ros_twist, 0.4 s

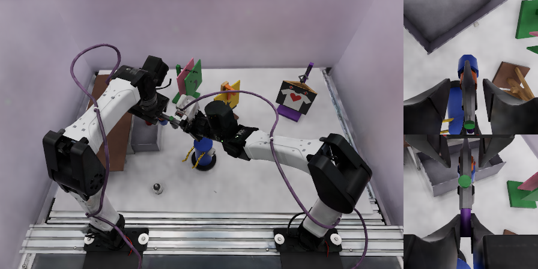R 330 89 172, 50 81 -31, 86 -43 26, 13. L 369 176 176, 37 18 -91, 86 -43 27, 46. Camera -133 7 827, 54 2 -84, 1 -100 -3

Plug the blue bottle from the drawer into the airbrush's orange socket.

right_twist: {linear: {x: 0.013, y: -0.085, z: -0.030}, angular: {x: -0.13, y: 0.08, z: -0.10}}
right_gripper: {position: 0.000}
left_twist: {linear: {x: -0.024, y: -0.021, z: 0.076}, angular: {x: -0.04, y: -0.02, z: -0.03}}
left_gripper: {position: 0.046}
